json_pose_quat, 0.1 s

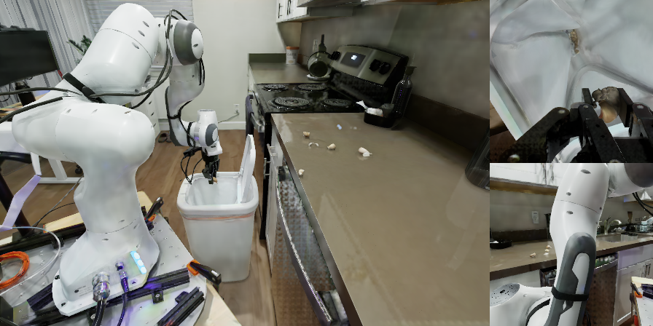R 457 359 -284, -1 -2 -100, 86 52 -2, 29. Camera -27 -492 350, 55 68 -49, 78 -63 0
{"arm": {"position": [0.457, 0.359, -0.284], "rotation": [0.001, 0.492, 0.871, -0.009], "gripper": 0.029}}

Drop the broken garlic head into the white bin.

{"arm": {"position": [0.457, 0.361, -0.285], "rotation": [0.000, 0.497, 0.868, 0.000], "gripper": 0.000}}
